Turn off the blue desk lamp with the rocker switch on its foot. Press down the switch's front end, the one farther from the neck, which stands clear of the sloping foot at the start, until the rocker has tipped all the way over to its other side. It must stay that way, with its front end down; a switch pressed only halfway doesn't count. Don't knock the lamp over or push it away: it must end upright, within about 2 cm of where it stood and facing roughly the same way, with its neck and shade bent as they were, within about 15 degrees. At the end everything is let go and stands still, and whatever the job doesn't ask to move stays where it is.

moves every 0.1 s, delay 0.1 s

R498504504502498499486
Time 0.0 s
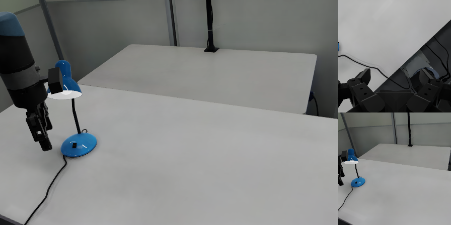C533 R408610395499600499531499405085

R496508509503495498486
R491519520508489494472
R488526527510485492485
R483536537515480489472
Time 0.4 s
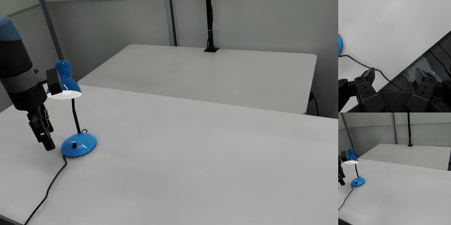C533 R406615401505600507541504409058

R481540541516478489485
R478544545518475487472
R478545546518475487485
R478546546518475487473
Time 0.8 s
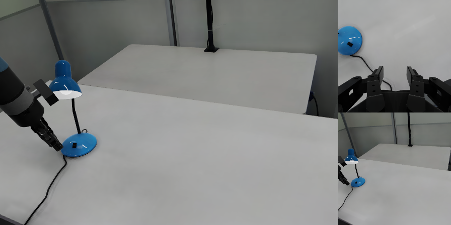C533 R399629417516594531567513427029

R478547546517475487485
R478547545517474487472
R477547545517474487485
R478547544518475488487
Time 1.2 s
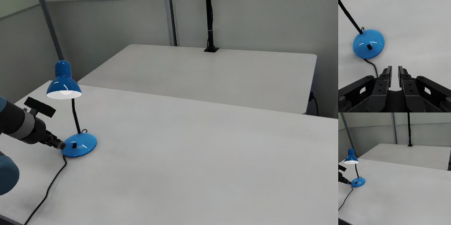C533 R392645434517581557588513455002

R478547543517476488500
R482544538515478489500
R483541535514479489500
R488533526511483492499
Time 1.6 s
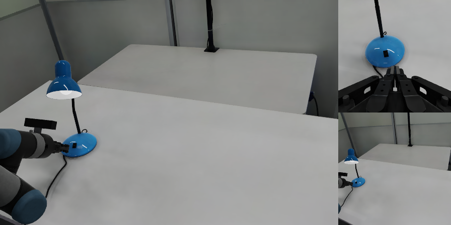C533 R386660449509565576598506484002

R490527521509487493499
R495516512505492496499
R497511507503495498499
R499504502
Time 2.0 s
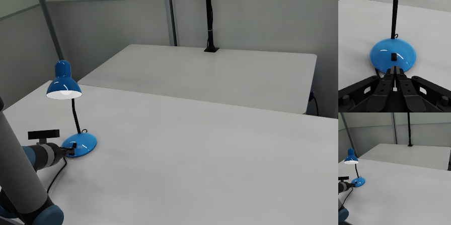C533 R384667455503557582600500497002

R499503500
hold
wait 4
R500500507
R500500514
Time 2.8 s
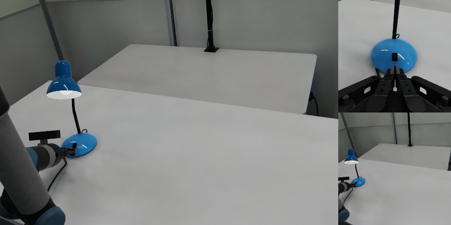C533 R384668455502557582600500497002

R500499525
R500499529
R501502529
R501505525
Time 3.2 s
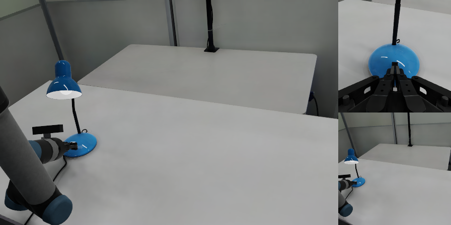C533 R384667464502557582600500497002

R500507515
R499507508
R499505501
R500502501
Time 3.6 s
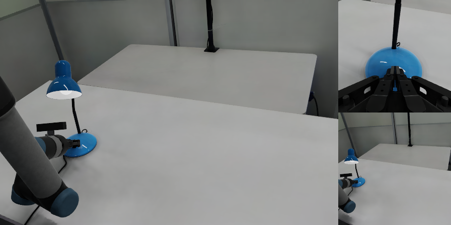C533 R384670468502557582600500497002

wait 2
R500500501
R500501501
R500503500
R500503500
R500503500
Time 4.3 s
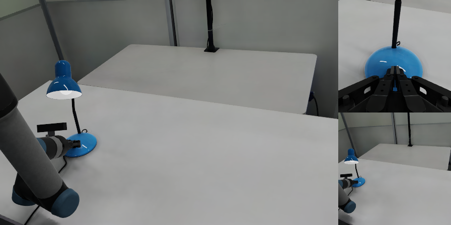C533 R384671468502557582600500497002

R500502500
R500503500
R500503500
R500503500
